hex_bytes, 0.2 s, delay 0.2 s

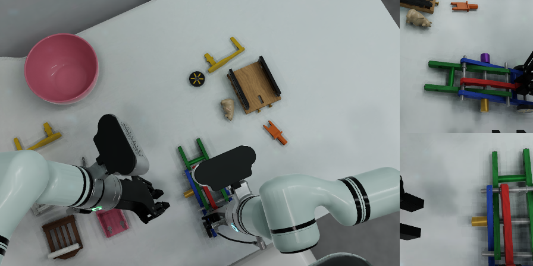R 34 905 64, -24 97 9, 89 18 42, 9. L -72 849 82, 49 87 -1, 46 -27 -85, 20. Camera 949, 0 97 23, 100 0 0

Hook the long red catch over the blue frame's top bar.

8017FF80B7178007CBFFF800800800800800800B2D
